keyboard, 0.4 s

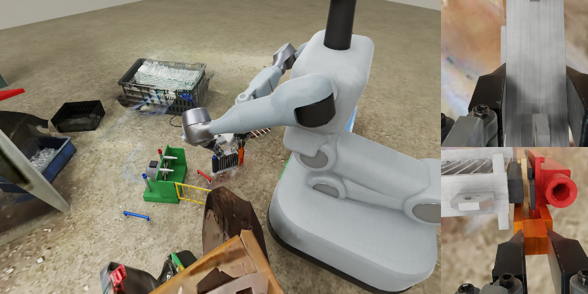R 111 930 912, 0 100 -1, 93 0 37, 14. L 24 982 899, 53 82 21, 37 0 -93, 29. Camera 1090, 0 71 70, 100 0 0

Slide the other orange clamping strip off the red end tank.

R> d1 r22 x14 L> x29
